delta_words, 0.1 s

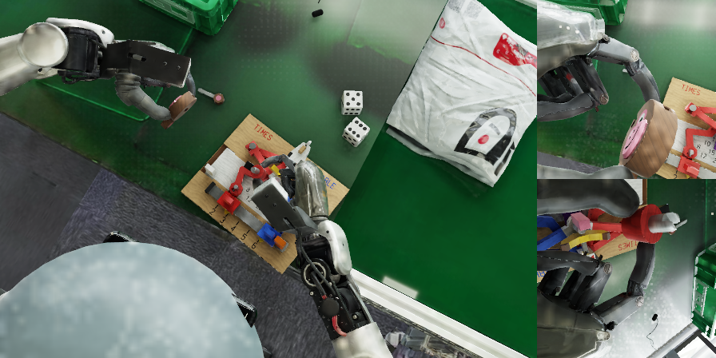R -13 964 283, -82 39 42, 37 -21 91, 20, tips 91 102 104, 39 135 132, 15 103 70, -4 109 76, -20 104 68. L -154 865 377, 33 71 -62, -57 -37 -73, 51, tips 98 -98 97, 41 -158 135, 15 -102 70, -3 -112 70, -17 -107 70. Camera 1157, 0 96 27, 100 0 0

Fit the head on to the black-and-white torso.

R right 0 tipaway 0 close 20t500500500i500500500m500500500 L right 20 up 3 near 17 tipnear 4 ccw 1 tipright 4 close 48i500500500m500500500
